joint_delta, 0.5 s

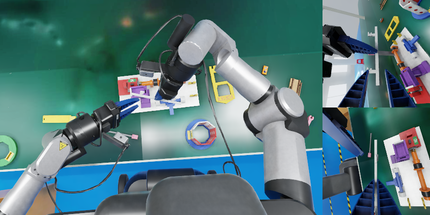R joints -68 -28 42 -74 -88 94 -113, 348 22 234, -30 43 -85, 89 -19 -41, 4. L joints 8 58 -14 -124 -78 -30 49, 330 102 246, 45 -81 -36, -40 18 -90, 33. Camera 184 21 1071, 15 -1 -99, -6 -100 0

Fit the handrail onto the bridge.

R500500500500500500500496 L399455397540379535403501
